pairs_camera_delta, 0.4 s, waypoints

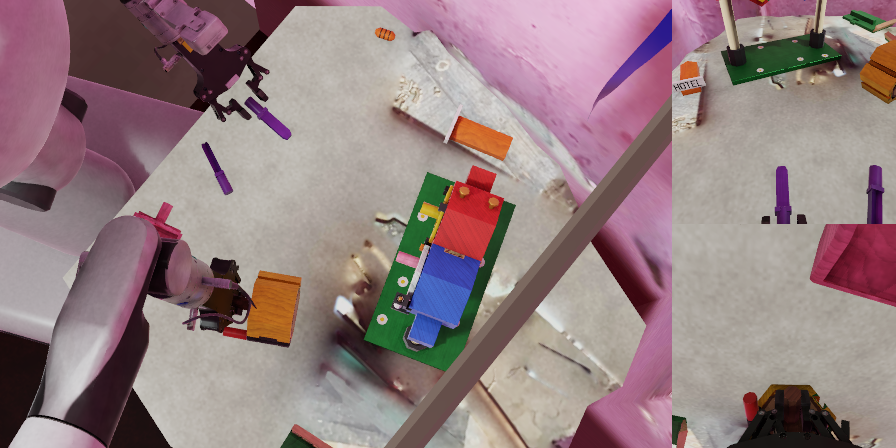R -129 97 1303, 26 22 94, 17 -97 18, 15. L -115 -163 1379, 61 61 51, -66 74 -10, 26. Camera 1343, 0 -18 -98

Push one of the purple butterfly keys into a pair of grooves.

R: rotation rx=+0.0 ry=+0.0 rz=+0.0 grip=-15 | L: position x=+0 y=+0 z=+1 rotation rx=-0.2 ry=+0.0 rz=+0.1 grip=-26
